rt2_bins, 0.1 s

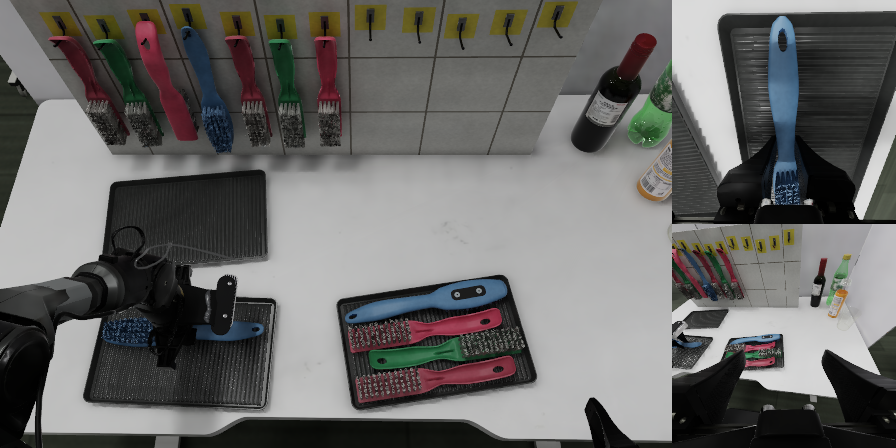R 102 -283 259, 86 16 -48, 13 -99 -10, 99. L 242 253 19, 1 0 -100, -100 3 -1, 22. Camera -6 -2 853, 46 4 -89, 3 -100 -3

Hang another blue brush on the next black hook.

0 128 128 128 128 128 128 0 134 124 143 122 119 133 255
